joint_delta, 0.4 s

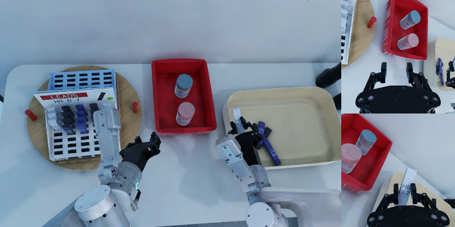R joints 82 29 -108 -109 85 27 -77, 533 -54 170, 94 2 -34, 24 -72 65, 22. L joints -75 69 76 -122 -138 10 50, 483 193 208, 68 -27 -68, 12 -88 47, 35. Camera 300 203 868, 35 -10 -93, -3 -99 10

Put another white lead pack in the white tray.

R452467446502316516478488 L531501501474495432453501
